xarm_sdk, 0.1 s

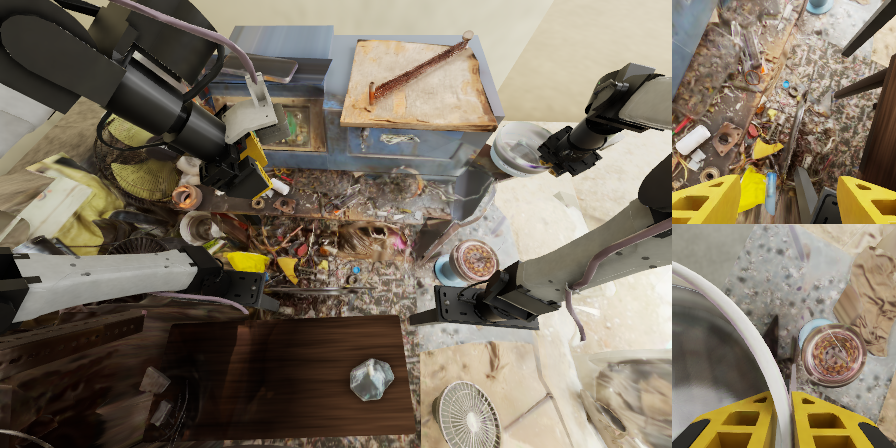R 338 -493 112, 24 -30 -92, -86 -50 -6, 6. L 145 148 292, 16 -43 -89, -92 -40 2, 48. Camera -81 -2 586, 43 7 -90, 8 -100 -4
right.set_servo_cartesian([337.7, -492.9, 111.9, -176.3, -22.4, -61.2])
right.set_gripper_position(50)
left.set_servo_cartesian([145.5, 148.0, 291.5, 178.5, -27.2, -66.0])
left.set_gripper_position(434)

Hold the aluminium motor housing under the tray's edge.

right.set_servo_cartesian([352.3, -498.2, 143.4, -172.3, -26.8, -63.4])
right.set_gripper_position(0)
left.set_servo_cartesian([145.5, 148.0, 291.5, 178.5, -27.1, -65.9])
left.set_gripper_position(428)
